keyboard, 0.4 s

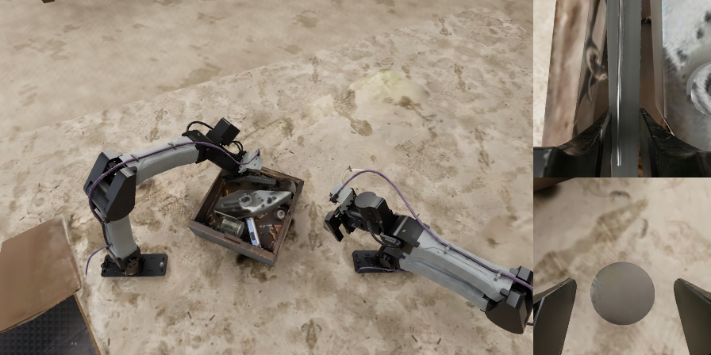R 210 862 297, -58 65 49, 64 0 77, 86. L -91 841 430, 61 79 -9, -17 2 -99, 22. Camera 919, -1 89 46, 100 1 0

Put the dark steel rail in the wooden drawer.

R> s1 x41 L> a1 f1 w2 z10
